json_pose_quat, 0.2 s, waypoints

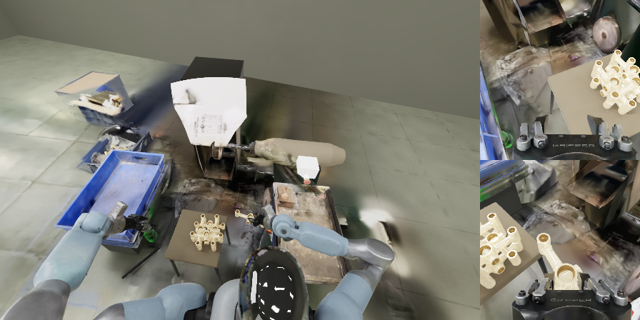R 458 30 633, 45 44 -77, 68 -73 -2, 34. L 322 510 735, 46 -24 -85, -45 -89 1, 60. Camera -49 73 1656, 67 4 -74, 10 -99 3
{"right": {"position": [0.458, 0.030, 0.633], "rotation": [0.132, -0.876, -0.344, -0.310], "gripper": 0.034}, "left": {"position": [0.322, 0.510, 0.735], "rotation": [0.067, 0.936, -0.223, 0.264], "gripper": 0.060}}

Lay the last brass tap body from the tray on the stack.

{"right": {"position": [0.465, 0.098, 0.641], "rotation": [0.147, -0.853, -0.394, -0.310], "gripper": 0.000}, "left": {"position": [0.323, 0.516, 0.736], "rotation": [0.065, 0.937, -0.223, 0.263]}}
